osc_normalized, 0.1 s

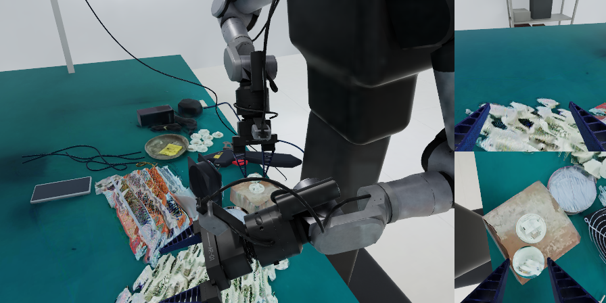R 149 -91 56, 10 49 -87, 98 -19 0, 50. L 442 210 125, 95 -16 -28, -17 -99 1, 103. Camera 465 609 611, -27 -80 -53, -95 32 0

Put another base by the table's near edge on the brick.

[-0.009, -0.027, 0.058, 0.014, -0.004, -0.016, 0.02, 0.000, 0.000, 0.000, 0.000, 0.000, 0.000, -1.00]
